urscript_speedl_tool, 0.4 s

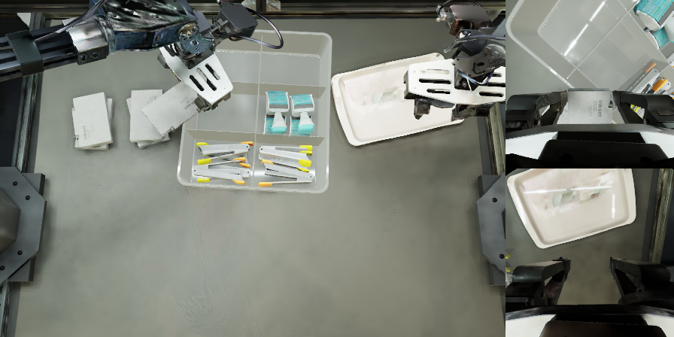R 278 721 281, 0 100 1, 100 0 -7, 49. L -109 761 341, -1 100 0, 64 1 -77, 59. Camera 850, -1 97 26, 100 1 0

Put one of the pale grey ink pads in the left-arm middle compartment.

speedl(in_tool([-0.002, 0.010, -0.001, 0.00, 0.00, 0.00]), a=5) # right
rq_move(59) # right
speedl(in_tool([0.103, 0.098, 0.001, 0.01, -0.01, 1.31]), a=5) # left
rq_move(116) # left
